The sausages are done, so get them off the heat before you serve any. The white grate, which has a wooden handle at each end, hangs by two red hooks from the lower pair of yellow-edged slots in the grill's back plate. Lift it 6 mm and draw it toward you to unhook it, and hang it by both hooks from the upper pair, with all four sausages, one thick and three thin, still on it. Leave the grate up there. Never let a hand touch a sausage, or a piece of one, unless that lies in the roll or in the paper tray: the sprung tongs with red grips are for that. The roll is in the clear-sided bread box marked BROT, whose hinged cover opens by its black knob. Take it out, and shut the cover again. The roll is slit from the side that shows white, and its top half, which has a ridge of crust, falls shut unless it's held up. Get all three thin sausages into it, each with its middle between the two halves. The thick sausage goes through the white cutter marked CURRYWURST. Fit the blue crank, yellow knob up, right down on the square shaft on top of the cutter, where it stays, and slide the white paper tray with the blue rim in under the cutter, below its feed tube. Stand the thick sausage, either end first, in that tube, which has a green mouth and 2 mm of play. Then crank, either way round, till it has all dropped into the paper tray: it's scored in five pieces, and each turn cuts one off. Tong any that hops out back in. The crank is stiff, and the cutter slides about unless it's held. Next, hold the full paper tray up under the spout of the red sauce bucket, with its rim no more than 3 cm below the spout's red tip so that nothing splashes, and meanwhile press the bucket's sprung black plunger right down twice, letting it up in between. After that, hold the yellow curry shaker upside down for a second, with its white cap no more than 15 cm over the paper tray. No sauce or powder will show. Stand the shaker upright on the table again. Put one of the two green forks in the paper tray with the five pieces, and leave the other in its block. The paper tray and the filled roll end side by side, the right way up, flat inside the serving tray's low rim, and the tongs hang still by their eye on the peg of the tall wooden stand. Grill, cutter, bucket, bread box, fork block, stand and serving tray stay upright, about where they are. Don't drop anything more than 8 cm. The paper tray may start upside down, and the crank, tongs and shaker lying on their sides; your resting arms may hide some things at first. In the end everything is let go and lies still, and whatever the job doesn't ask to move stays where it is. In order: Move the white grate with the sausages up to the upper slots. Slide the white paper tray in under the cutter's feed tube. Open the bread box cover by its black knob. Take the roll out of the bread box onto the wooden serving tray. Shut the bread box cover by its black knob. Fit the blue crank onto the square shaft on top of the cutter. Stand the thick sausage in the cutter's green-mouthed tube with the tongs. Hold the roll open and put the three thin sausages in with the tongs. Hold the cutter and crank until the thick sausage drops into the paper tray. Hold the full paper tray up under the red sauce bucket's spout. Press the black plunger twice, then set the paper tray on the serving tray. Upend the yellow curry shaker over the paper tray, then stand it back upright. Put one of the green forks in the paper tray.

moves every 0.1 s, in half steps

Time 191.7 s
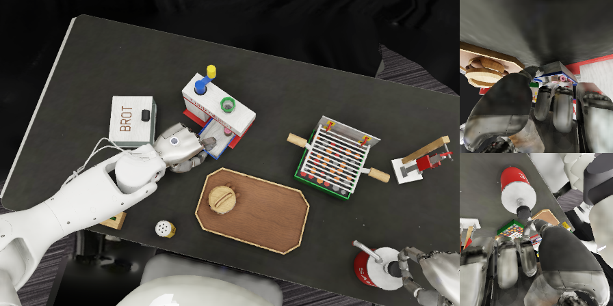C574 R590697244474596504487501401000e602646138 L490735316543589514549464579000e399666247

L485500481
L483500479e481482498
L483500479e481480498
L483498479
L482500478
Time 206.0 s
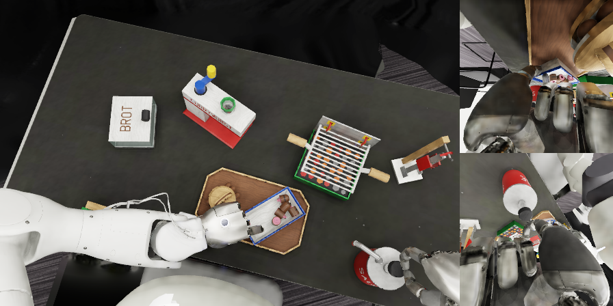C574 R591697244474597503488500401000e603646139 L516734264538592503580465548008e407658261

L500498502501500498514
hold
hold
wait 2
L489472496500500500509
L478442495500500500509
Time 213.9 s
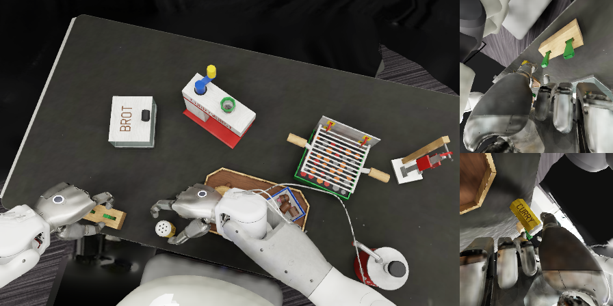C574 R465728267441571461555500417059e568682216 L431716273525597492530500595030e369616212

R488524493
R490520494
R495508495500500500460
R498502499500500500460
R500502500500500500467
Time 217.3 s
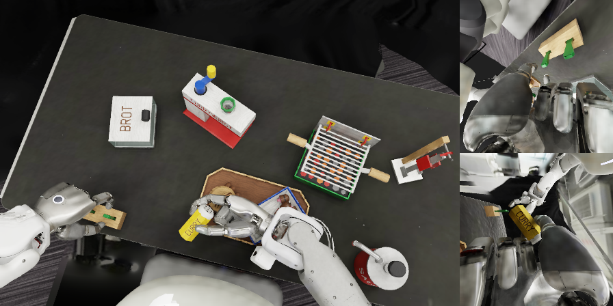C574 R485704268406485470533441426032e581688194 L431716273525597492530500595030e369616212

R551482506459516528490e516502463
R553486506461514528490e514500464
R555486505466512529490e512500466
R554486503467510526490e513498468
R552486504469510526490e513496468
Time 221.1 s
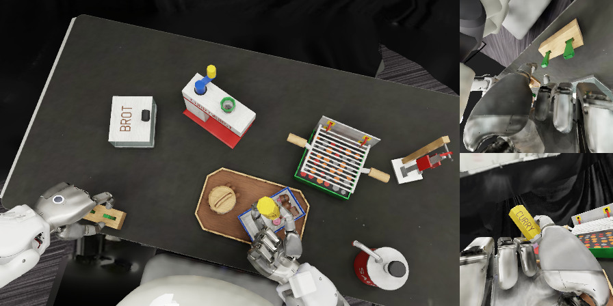C574 R526700276495433574594471480032e586687167 L431716273525597492530500595030e369616212

R507502502490502511490e509494502
R509500502490502511490
R507502502487504513490
R507504502487504513490
R507504502490504511490
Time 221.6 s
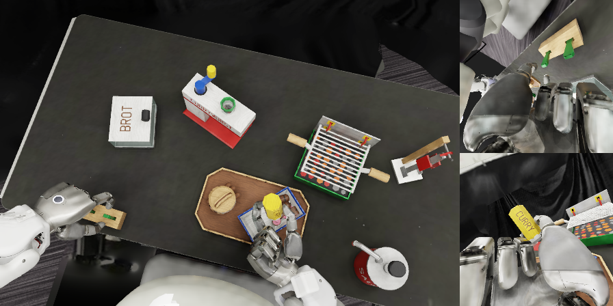C574 R528701276505442581596481480032e587687166 L431716273525597492530500595030e369616212

R502502501497502505490
hold
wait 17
R495498497510498489490
R489496496519494477490
R487494497523492474490
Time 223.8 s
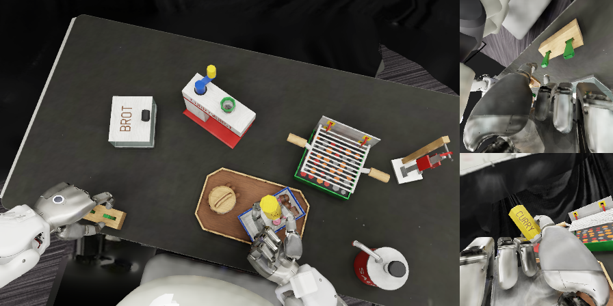C574 R527700276497435576594473480032e587687168 L431716273525597492530500595030e369616212

R486492495523494474490
R486492495523494474490
R489494496523494474490
R488494495523492474490
R486494495523492474490
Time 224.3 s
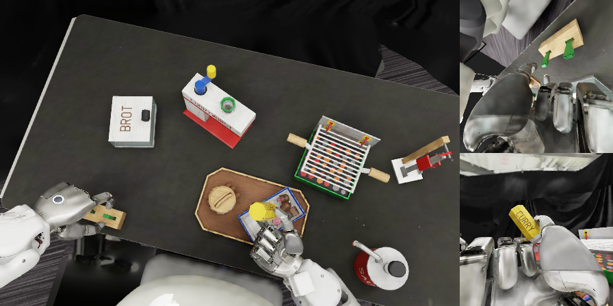C574 R523699274474423558586454478032e588686171 L431716273525597492530500595030e369616212

R486494495523494474490
R489494496523494474490
R489494496523494474490
R486494495523494476490
R486494495523494476490
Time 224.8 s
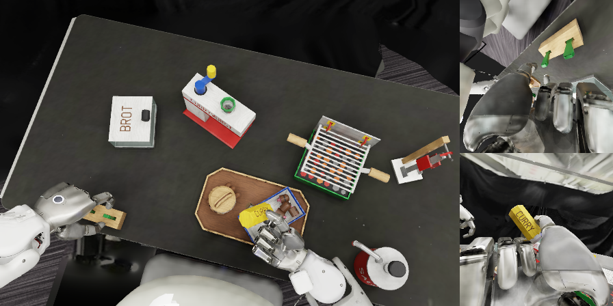C574 R519697273451422539574440472032e589685175 L431716273525597492530500595030e369616212

R489492496523494474490e512488518
R489492496523494474490e514486517
R489494496523494474490
R489494496523494474490
R489494496521494476490
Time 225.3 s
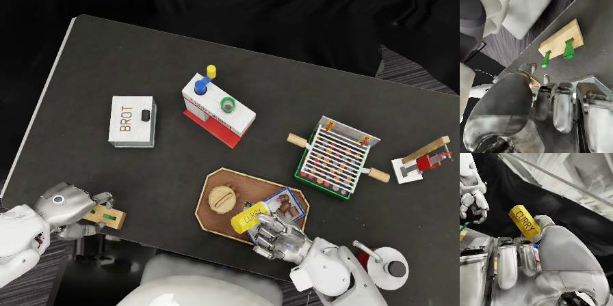C574 R516696271432429520561430463032e591683179 L431716273525597492530500595030e369616212

R493496498511496487490
R481476498506494484490
R466458496508490475490
R481476498505494486490
R498496500
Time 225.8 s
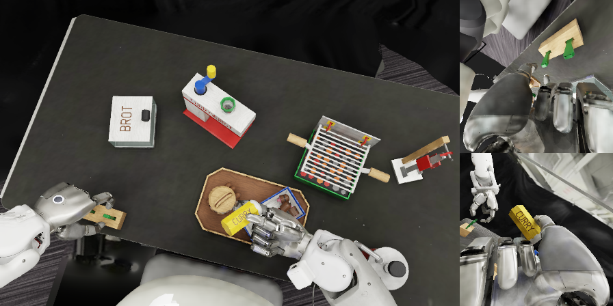C574 R511690271421440510552425460032e594680181 L431716273525597492530500595030e369616212

hold
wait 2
R496502501501500498490e500500500
R487508499502498493490e499500504
R474516496507496486490e496500511
R463524492512494481490e496502517
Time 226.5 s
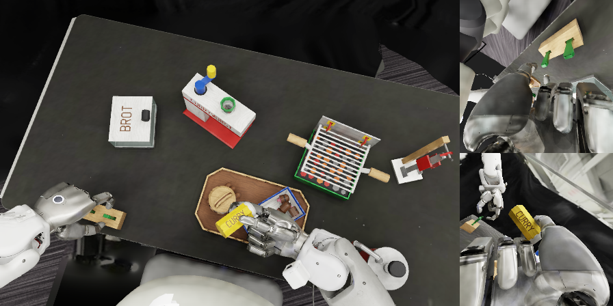C574 R506693270416446505547422458032e593680183 L431716273525597492530500595030e369616212

R454528490515492476490e493502522
R448534490518490471490e492500527
R446538488521490468490e491500531
R446540488527488465490e492498535
R446540490532488463490e490496537
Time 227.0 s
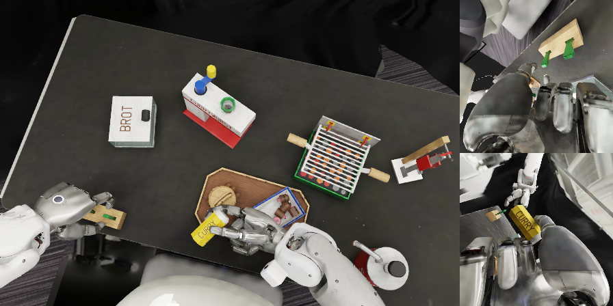C574 R493702266405471489530420448032e591680190 L431716273525597492530500595030e369616212

R449540492536488463490e489496540
R453540493538486462490e489494540
R457536494543484465490e487492542
R460532495545484466490e487490540
R465528498546484468490e489488540
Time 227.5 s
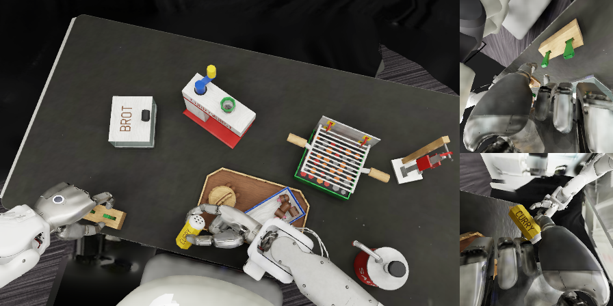C574 R480714264406518472513442420032e588678202 L431716273525597492530500595030e369616212

R469522499545484473490e488486538
R473518500544484477490e490486535
R477516499542484480490e489486531
R480512501539484480490e491486529
R482508500534486486490e492488525
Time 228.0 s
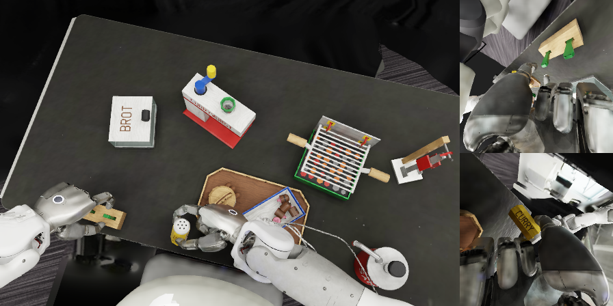C574 R473719263417549472517474405032e585674210 L431716273525597492530500595030e369616212

R485504499526488490490e494490518
R492502500519492491490e495492514
R496500501512496497490e498494507
Re499498502
hold
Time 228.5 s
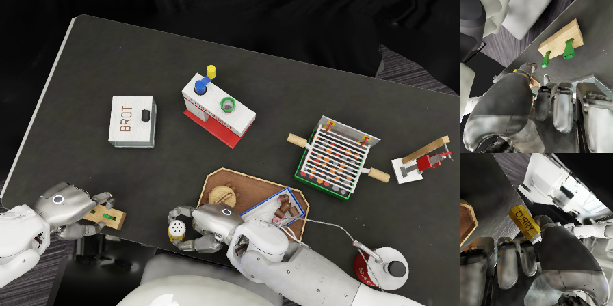C574 R472720263421556474521485403032e583672214 L431716273525597492530500595030e369616212

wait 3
R482514504510494491490e483490525
R456540513531484476490e454470567
R456538515535484475490e449464570
R479516507516492490490e475480533
R497502503
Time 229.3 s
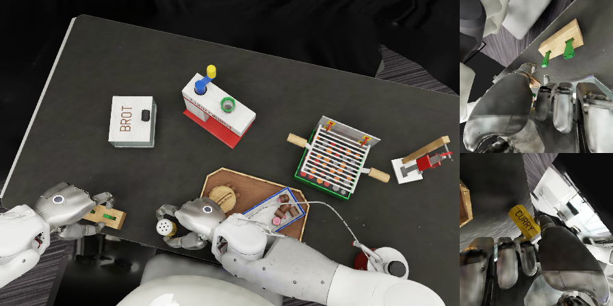C574 R465727266432570479529500404032e576667224 L431716273525597492530500595030e369616212

hold
hold
hold
R497510497500496498490
R494520493497492497490
R494516491497492497490
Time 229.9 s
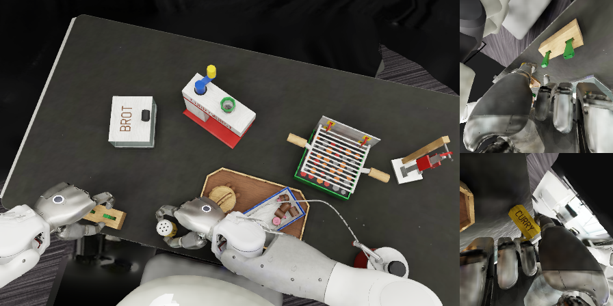C574 R464729265434571477532499405032e575667225 L431716273525597492530500595030e369616212

R497512495
R500512498
R500508500500500500533
R500502500500500500533
R500500500500500500525
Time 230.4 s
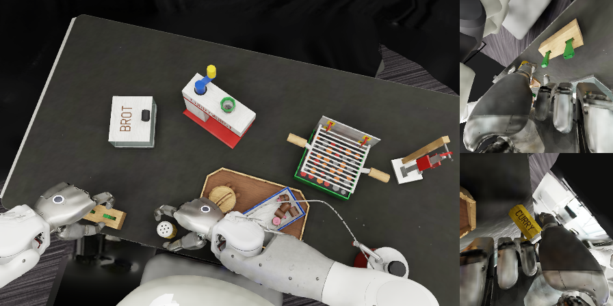C574 R464731265434571475534498406057e574667225 L431716273525597492530500595030e369616212

R500500500500500500505
hold
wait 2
R518468506
R534434512
R524458513
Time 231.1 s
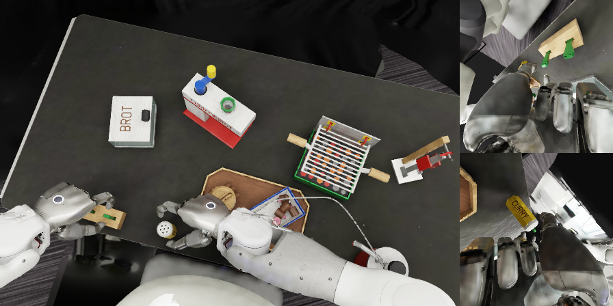C574 R467723266434571475534498406059e578664225 L431716273525597492530500595030e369616212

R507492502
R500502500
hold
hold
hold
R504496501499502502500e505502495
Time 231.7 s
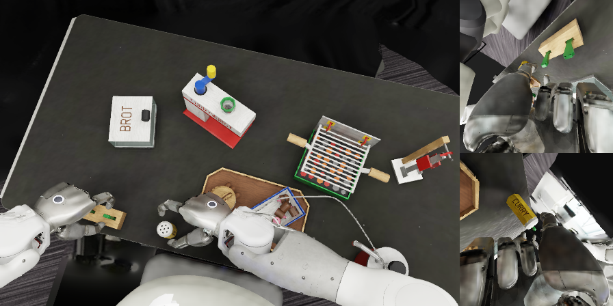C574 R468722266434571475533498406059e580663223 L431716273525597492530500595030e369616212

R514486505498504507500e515508484
R528476514496508509500e527516469
R546466520493512514500e538522452
R568460525494516516500e547522437
R591458529495518515500e552520424
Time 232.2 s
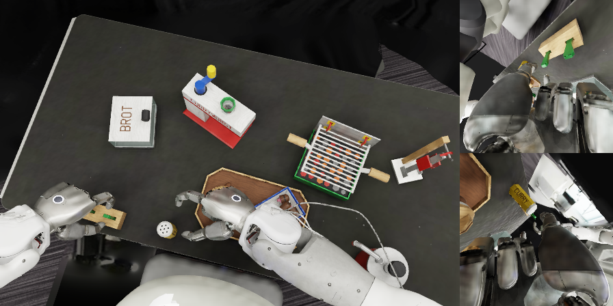C574 R481713272423561480523497403059e588667211 L431716273525597492530500595030e369616212

R615458526497520513500e553516411
R635460521498520511500e554506401
R649462512499520506500e551496395
R658464497500520498500e546484392
R656466483501516494500e541470396
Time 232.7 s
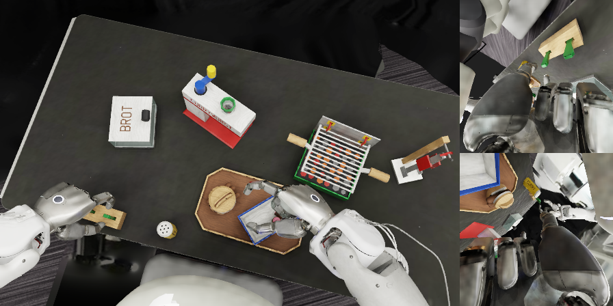C574 R515702275417556493507498400059e601668187 L431716273525597492530500595030e369616212

R647466471502512489500e534460403
R633466464503510485500e528452413
R616468460502506481500e521448425
R594470461500504482500e514450439
R570472467498502484500e510456454
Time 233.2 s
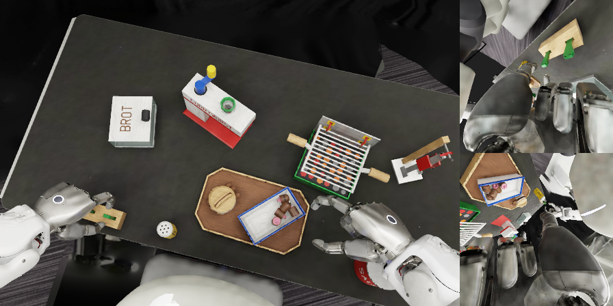C574 R550692265427568500499499400059e608655164 L431716273525597492530500595030e369616212

R547480472499500488500e507466470
R525488484500500492500e504480483
R509496494e501494496
hold
hold
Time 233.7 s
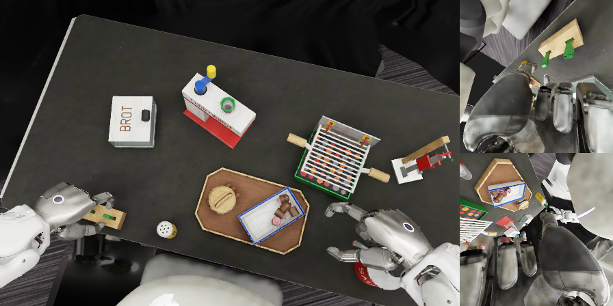C574 R555689262430571500499499400059e609651160 L431716273525597492530500595030e369617213

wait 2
L502512500
L502524500
L504528499
L503528497
L503526497
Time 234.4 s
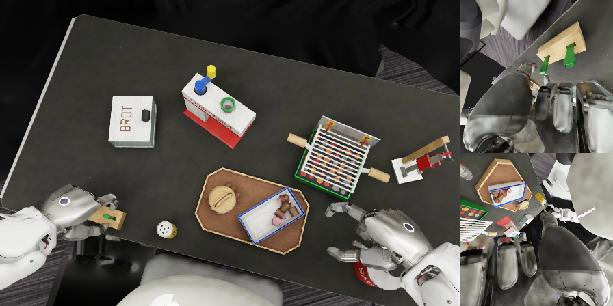C574 R555689262430571500499499400059e609651160 L432723273525597492530500595030e370618218

L502514500500498500476
L500504500500498500476
L500502500500500500495
hold
hold
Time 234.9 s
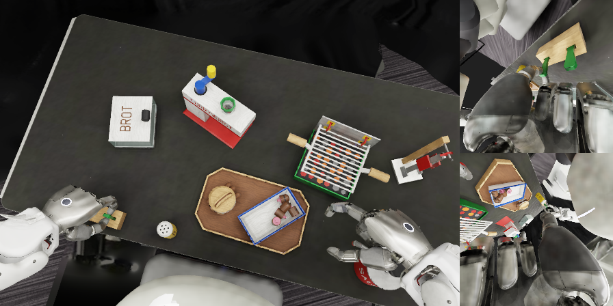C574 R555689262430571500499499400059e609651160 L432724273525597492529500596006e370618220

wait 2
L500460500
L500420500
L515428501487504507500
L531450501472506513500
L523474501483504506500
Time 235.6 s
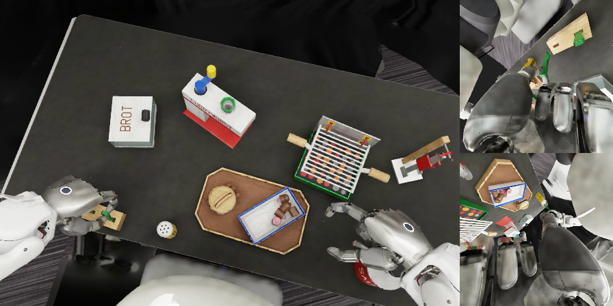C574 R555689262430571500499499400059e609651160 L436709273520596480532513594006e369617212

L506494501
hold
hold
L503500503e499500506
L509504512498504500500e502504524
L519506526494508501500e506508550
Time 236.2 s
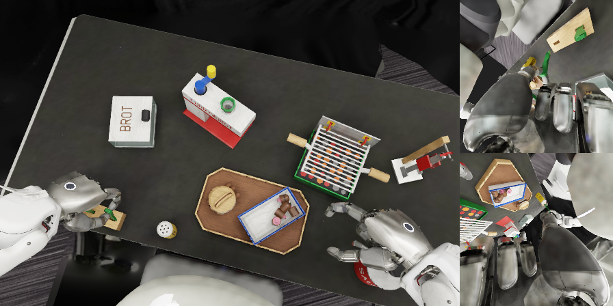C574 R555689262430571500499499400059e609651160 L438710275519596478534515593006e370617217

L536506537492510502500e511512571
L551508543490510500500e519516586
L569506547490512500500e530520598
L589504546489514498500e541524603
L606500540486516495500e554528606
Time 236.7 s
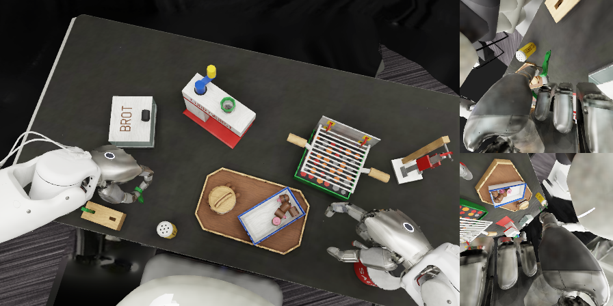C574 R555689262430571500499499400059e609651160 L453711286516593468542523588006e376622238

L621490535486516493500e564528602
L633484524484516492500e572532594
L636482509483516490500e578532584
L632480495485514489500e578528570
L620478488486512491500e573526556
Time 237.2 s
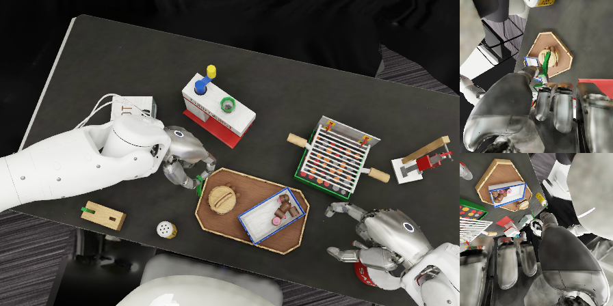C574 R555689262430571500499499400059e609651160 L491706291518585451557532576006e396630263

L603478484486512491500e564522542
L576482484490508492500e548516530
L544490487495504495500e528510514
L516496496e510504506
hold
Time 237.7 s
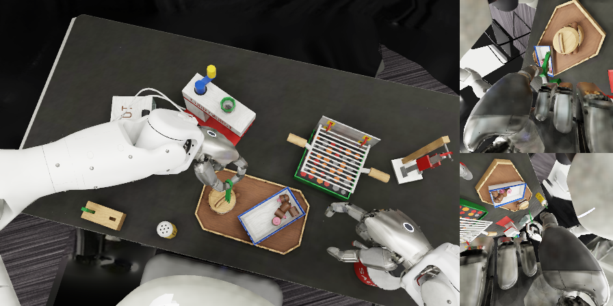C574 R555689262430571500499499400059e609651160 L505703288519581444562534571006e406633269

hold
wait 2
L506506499497500503500e510500506
L524520490490498509500e535504516
L546534479485496516500e564508528
L560544469481496525500e590508534
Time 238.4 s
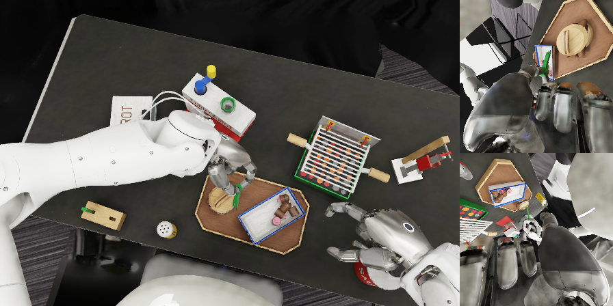C574 R555689262430571500499499400059e609651160 L512709286513577438556546569006e416634273

L566550459480498529500e610506531
L565548454483500533500e619502523
L559540453486500534500e618498513
L549532457491502531500e606496503
L535522467496502526500e582496497
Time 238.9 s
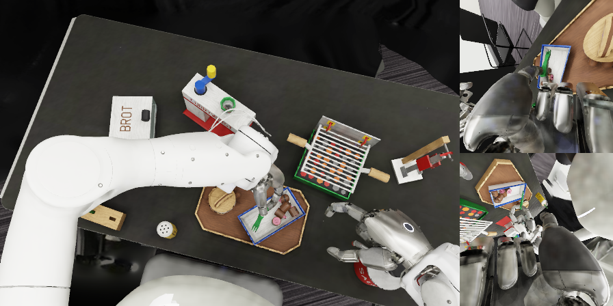C574 R555689262430571500499499400059e609651160 L526719275494569428539568562006e443635278

L522510478499502515500e549496497
L508504492e516498498
hold
hold
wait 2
L501512504501500498500
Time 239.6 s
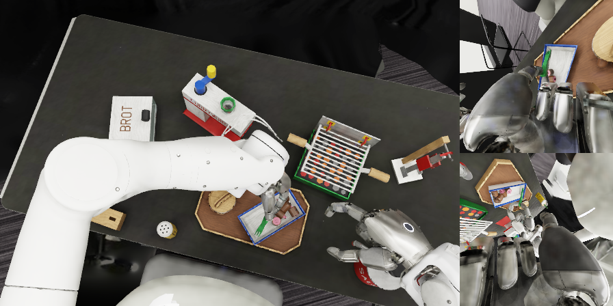C574 R555689262430571500499499400059e609651160 L528721273489568428535571562006e449634277

L501522506505500495500
L503526505507498494500
L503520503e512490499
L500514502e518484500
L504508501
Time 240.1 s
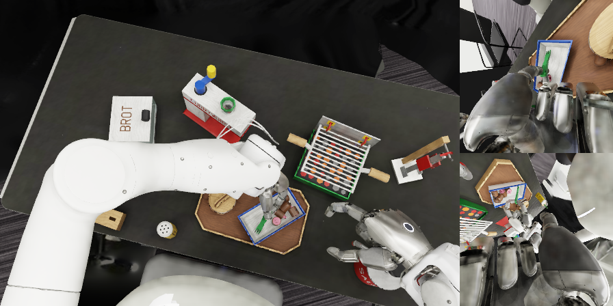C574 R555689262430571500499499400059e609651160 L529726274491571431537567564006e451634277

L502506500500500500526
L502502500500500500526
L500500500500500500511
hold
hold
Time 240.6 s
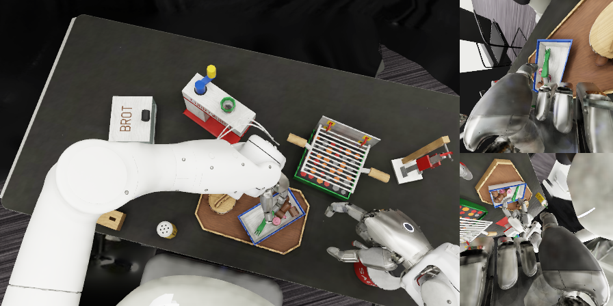C574 R555689262430571500499499400059e609651160 L529727274491571431537567564027e452634277

hold
L513466528
L523434554
L499426539
L466430514
